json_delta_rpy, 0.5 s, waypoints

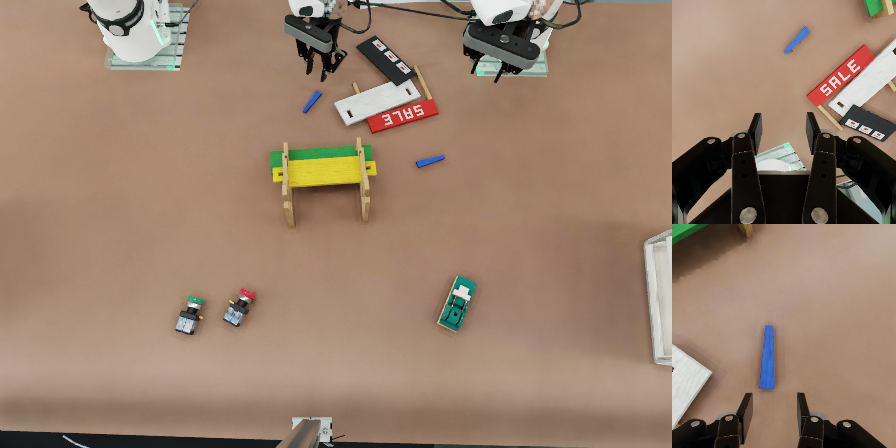R 128 -21 65, 25 -17 -95, -51 -86 2, 41. L 302 333 293, 0 0 -100, -44 -90 0, 46. Camera 891 38 1033, -34 -1 -94, -1 100 0

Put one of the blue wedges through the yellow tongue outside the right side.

{"right": {"position": {"x": -15.6, "y": 20.5, "z": -10.3}, "rotation": {"roll": -14.0, "pitch": -23.4, "yaw": 2.9}}, "left": {"position": {"x": 0.0, "y": 0.2, "z": 0.3}, "rotation": {"roll": 0.0, "pitch": 0.0, "yaw": -0.1}}}
